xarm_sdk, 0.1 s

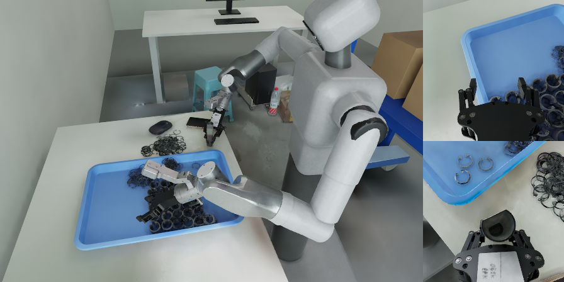R 370 -220 48, 36 62 -70, 87 -50 0, 34. L 572 232 120, 82 -9 -56, -14 -99 -4, 70. Camera 382 789 815, -1 -79 -62, -100 2 0
right.set_servo_cartesian([370.1, -219.9, 48.0, -180.0, -45.4, 59.9])
right.set_gripper_position(410)
left.set_servo_cartesian([572.4, 231.9, 120.2, -175.8, -55.6, -11.7])
left.set_gripper_position(850)

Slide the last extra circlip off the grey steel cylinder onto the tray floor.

right.set_servo_cartesian([369.8, -220.1, 48.1, -180.0, -45.4, 59.9])
right.set_gripper_position(567)
